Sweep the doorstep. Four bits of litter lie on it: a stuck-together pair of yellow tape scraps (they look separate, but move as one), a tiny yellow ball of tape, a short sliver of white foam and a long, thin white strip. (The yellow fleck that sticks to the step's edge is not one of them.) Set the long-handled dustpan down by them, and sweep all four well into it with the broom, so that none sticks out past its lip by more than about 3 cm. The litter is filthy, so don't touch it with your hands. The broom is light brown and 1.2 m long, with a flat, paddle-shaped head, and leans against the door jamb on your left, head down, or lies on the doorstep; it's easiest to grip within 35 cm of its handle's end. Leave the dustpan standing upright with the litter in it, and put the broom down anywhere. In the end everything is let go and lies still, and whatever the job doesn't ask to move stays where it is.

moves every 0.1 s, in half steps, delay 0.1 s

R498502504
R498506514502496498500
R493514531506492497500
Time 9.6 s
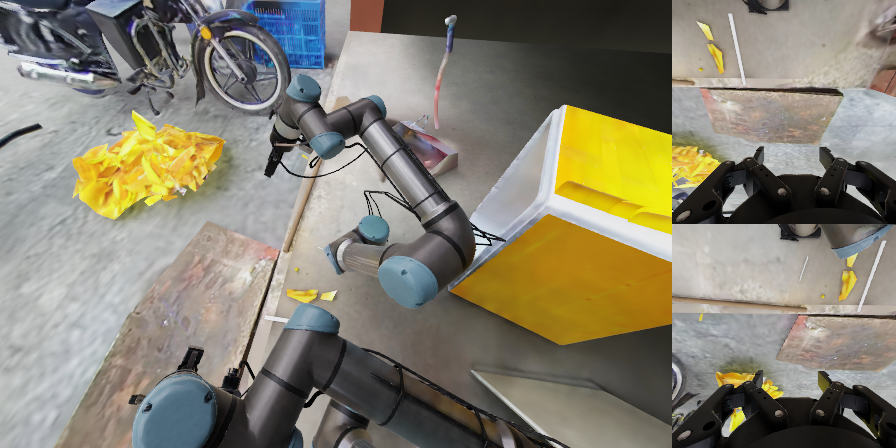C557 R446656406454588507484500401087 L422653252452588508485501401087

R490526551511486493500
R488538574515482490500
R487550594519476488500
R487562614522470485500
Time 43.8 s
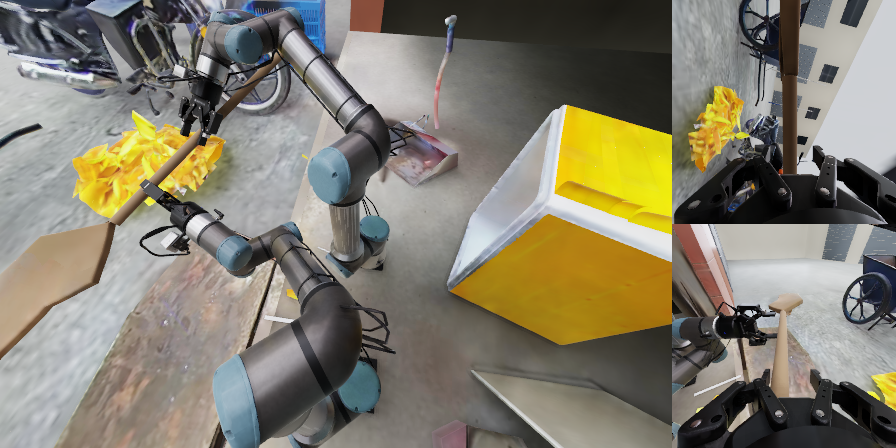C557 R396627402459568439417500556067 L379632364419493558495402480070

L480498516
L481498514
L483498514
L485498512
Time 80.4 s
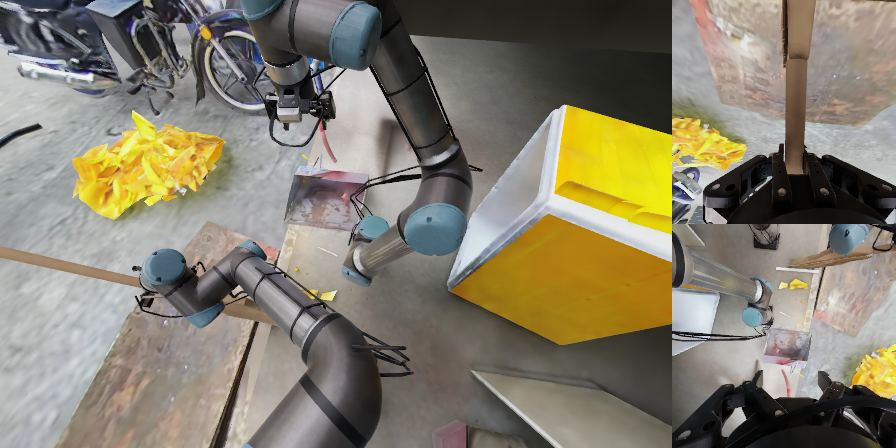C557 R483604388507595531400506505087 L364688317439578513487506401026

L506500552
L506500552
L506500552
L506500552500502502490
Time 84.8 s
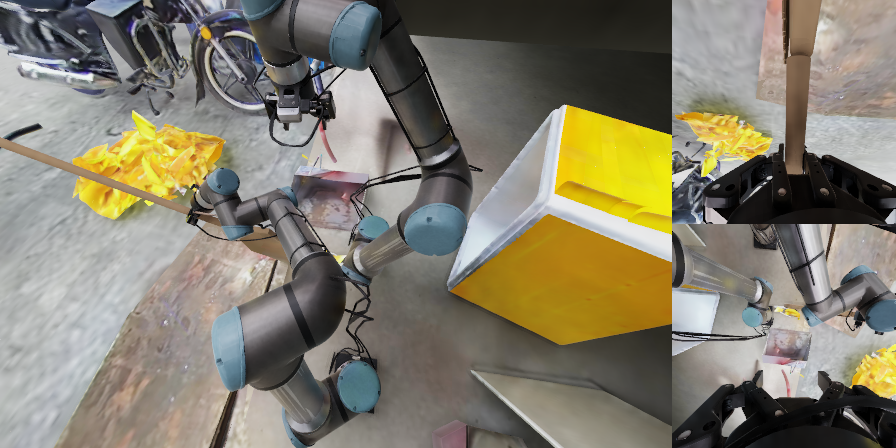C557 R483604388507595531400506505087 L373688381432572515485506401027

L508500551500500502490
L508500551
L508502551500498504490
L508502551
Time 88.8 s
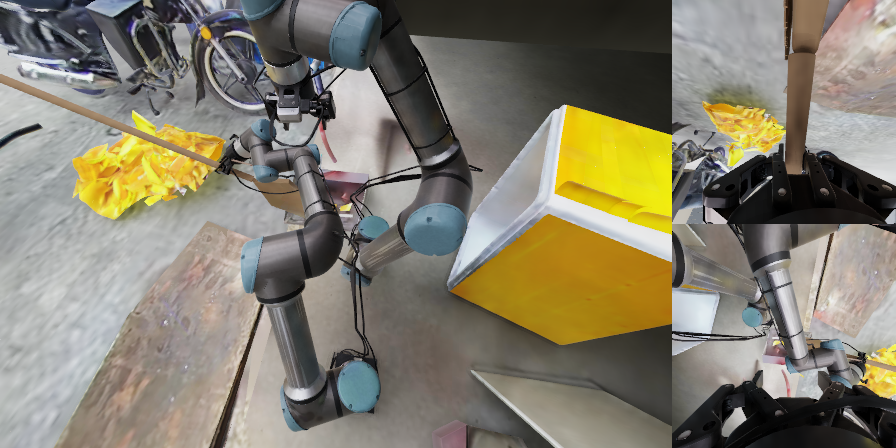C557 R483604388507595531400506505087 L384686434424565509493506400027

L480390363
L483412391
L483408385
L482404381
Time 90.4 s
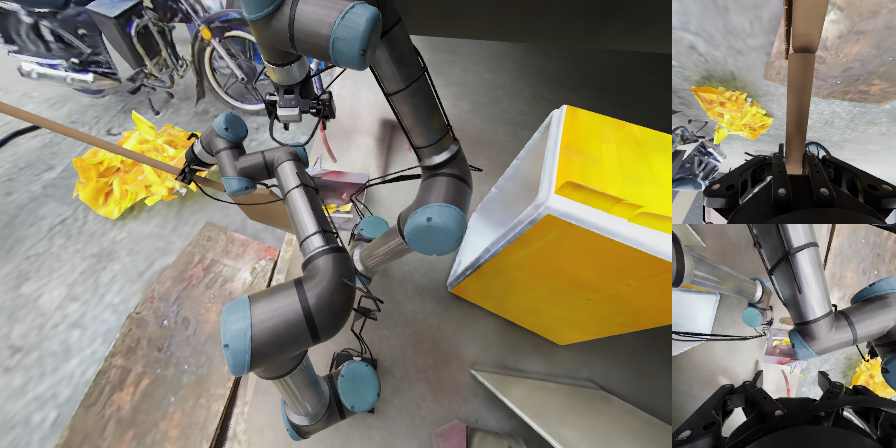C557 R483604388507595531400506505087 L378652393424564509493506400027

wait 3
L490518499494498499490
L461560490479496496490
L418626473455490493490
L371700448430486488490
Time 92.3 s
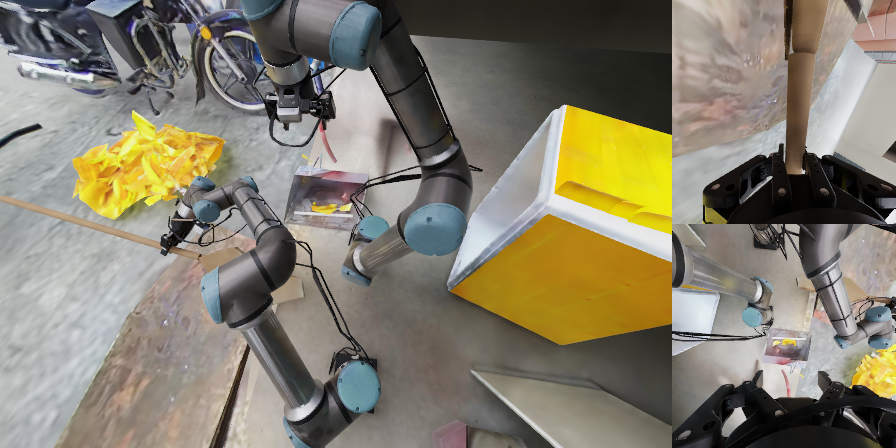C557 R483604388507595531400506505087 L337727358445558440494425434027

L452654379448496472490
L453672356444496466490
L460666358446496464490
L468644375454496469490
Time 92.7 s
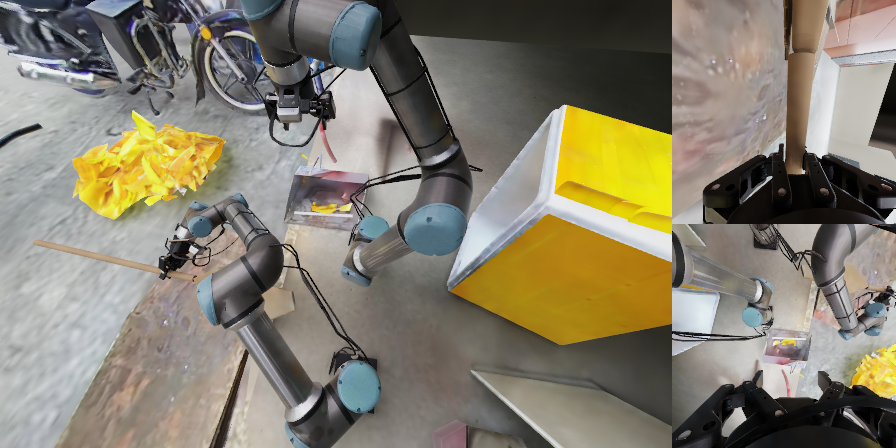C557 R483604388507595531400506505087 L330748342454548425484413454027

L477604408467498476490
L487566443480498484490
L492536469489500491490
L496520484494500497490
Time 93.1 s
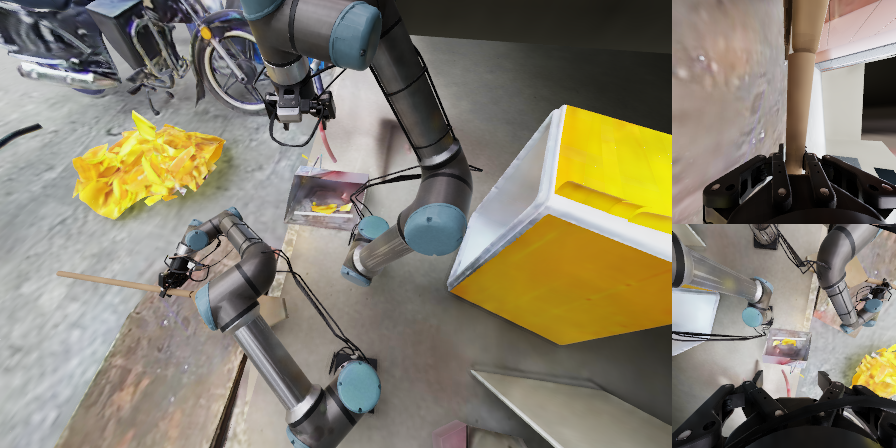C557 R483604388507595531400506505087 L327762329460541418475409467027

L499510492
L500506496
L500504498
hold
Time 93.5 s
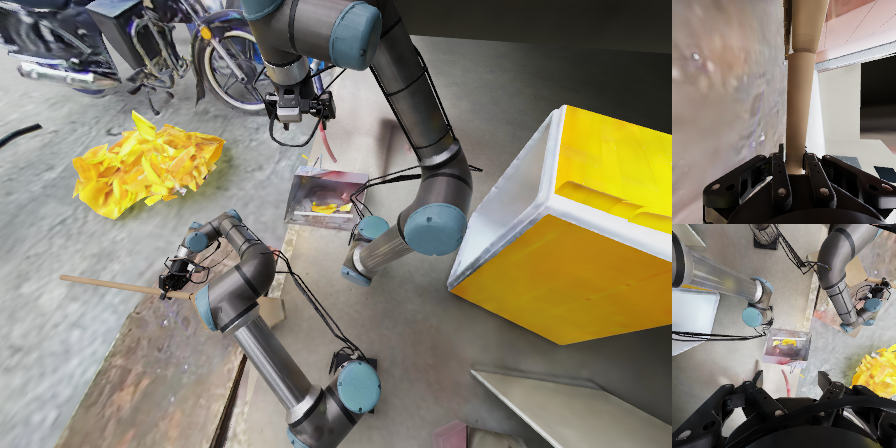C557 R483604388507595531400506505087 L326763328460539417474409469027

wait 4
L500506502
L500514502
L500520502502500502490
L500520502
L500520502
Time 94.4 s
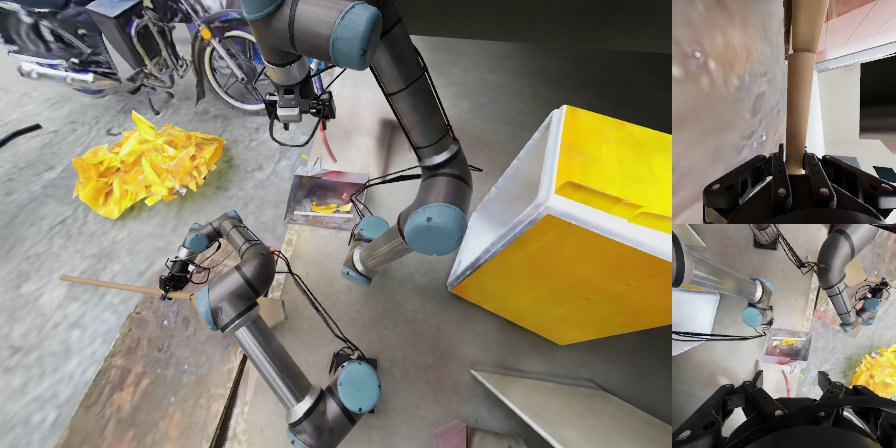C557 R483604388507595531400506505087 L326765328460539417474408469027

L502522500
L502522500
L502522500500502502490
L502520500
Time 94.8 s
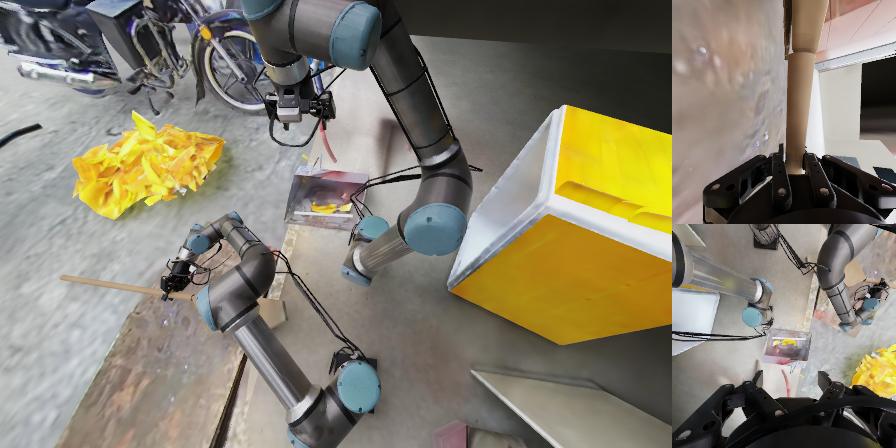C557 R483604388507595531400506505087 L326767328460540417475409469027

L500520500
L500518502
L502516502
L502514502
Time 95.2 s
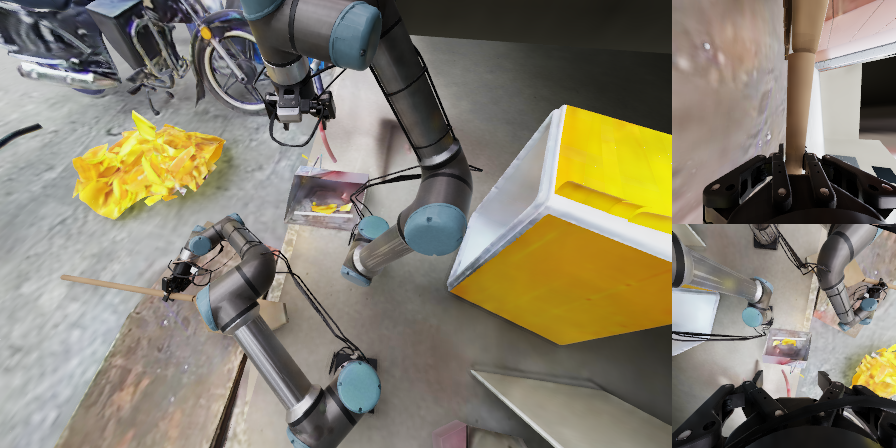C557 R483604388507595531400506505087 L326769328459539418475408468027

L502514502
L502512500
L502512500
L500510500502500500490
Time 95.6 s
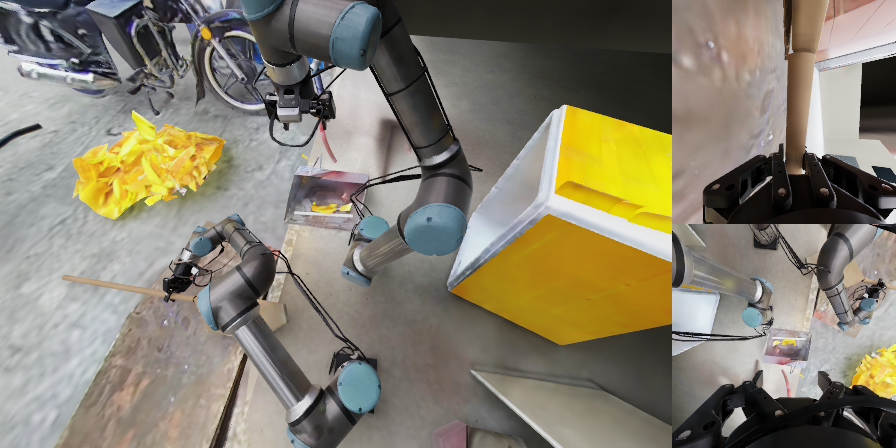C557 R483604388507595531400506505087 L326770328459539418475408469027

L502510500
L502510500
L502510500
L502510500
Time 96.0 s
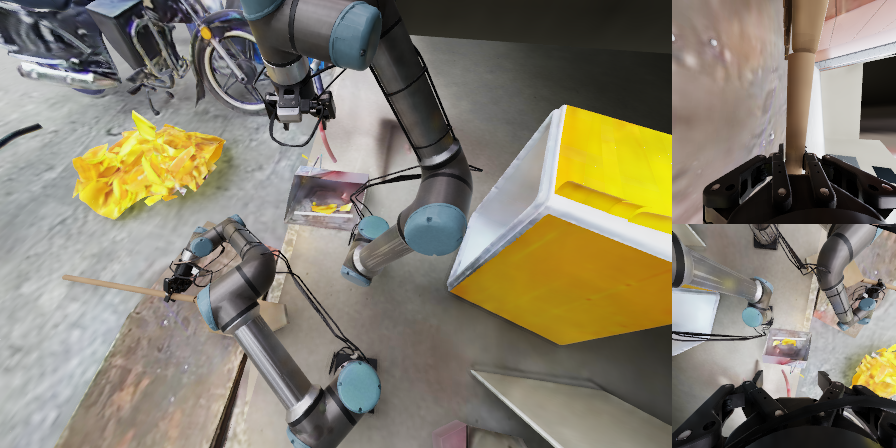C557 R483604388507595531400506505087 L326772328459540418476409468027

L502510500
L502510500
L502510500
L500510500
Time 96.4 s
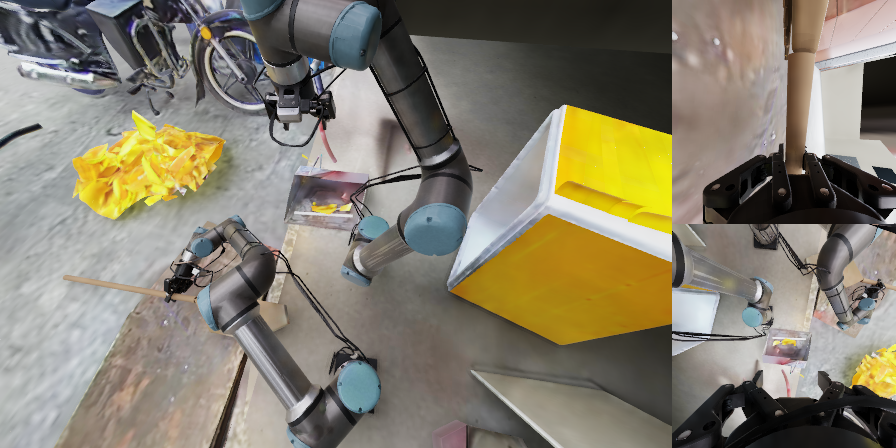C557 R483604388507595531400506505087 L326773328459540418476409468027

L500508500
L500506500
hold
hold
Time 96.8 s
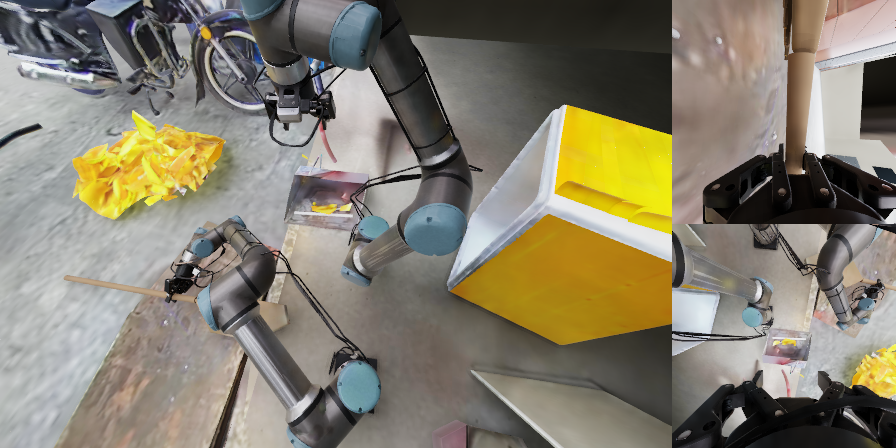C557 R483604388507595531400506505087 L326773328459540418475409468027

L500500500500500500540
L500500500500500500540
L500500500500500500540
L500500500500500500540
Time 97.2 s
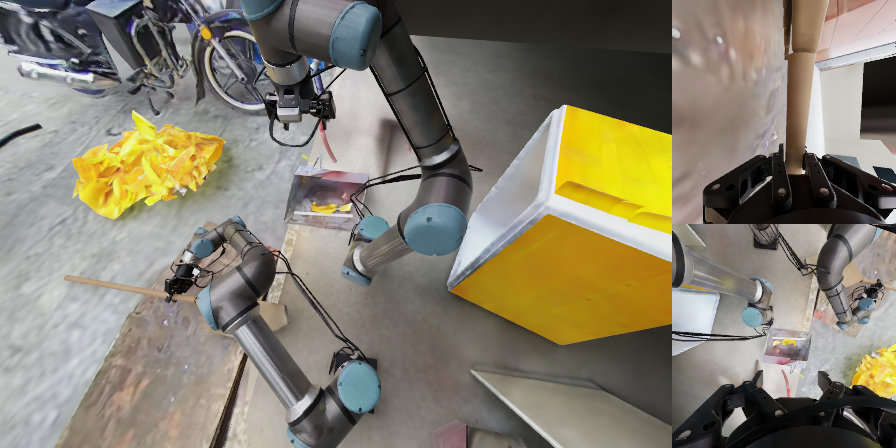C557 R483604388507595531400506505087 L326774328459540418475409468028

L500500500500500500540
L500500500500500500523
L500500500500500500507
hold
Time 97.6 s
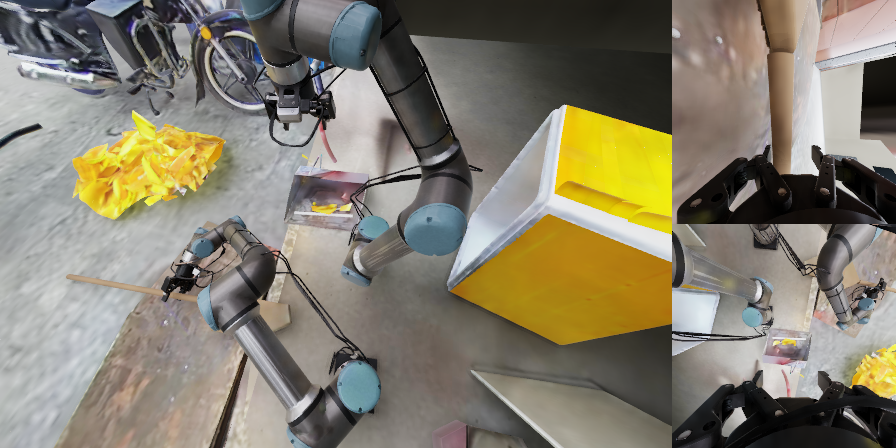C557 R483604388507595531400506505087 L326774328459540418475409468067

hold
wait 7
L505496507
L510492513
L517488522
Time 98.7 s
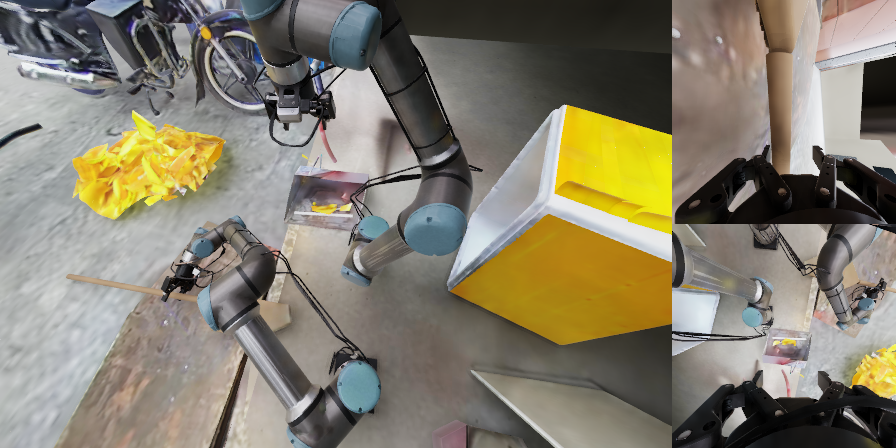C557 R483604388507595531400506505087 L326774328459540418475409468069

L522484530
L526478535
L526476537
L524476535
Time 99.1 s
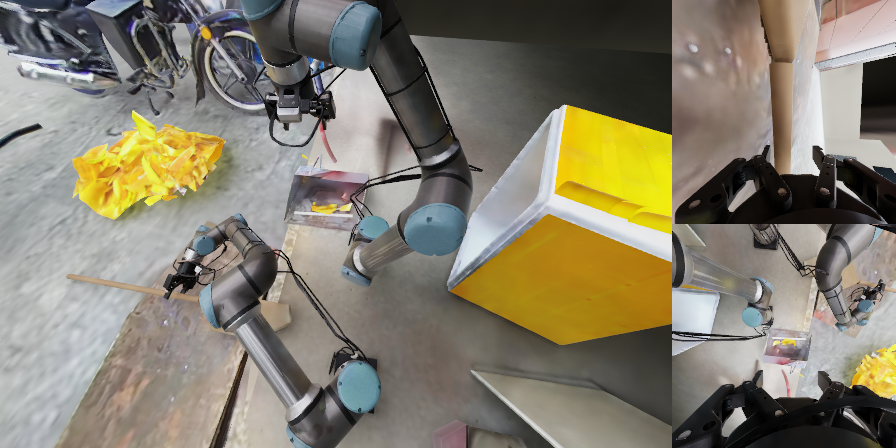C557 R483604388507595531400506505087 L329773331459540418475409468069

L538454548
L551432561
L561400555
L564372545
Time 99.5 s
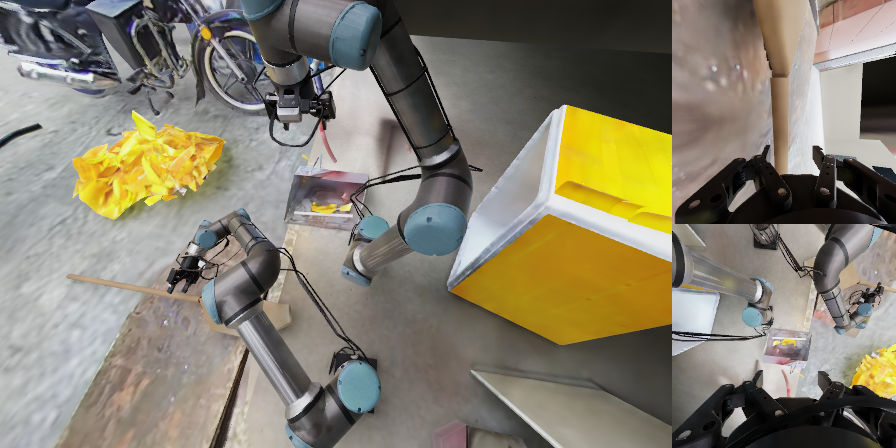C557 R483604388507595531400506505087 L332769335459540418475409468069

L564354531
L563346519
L558354511
L551364508
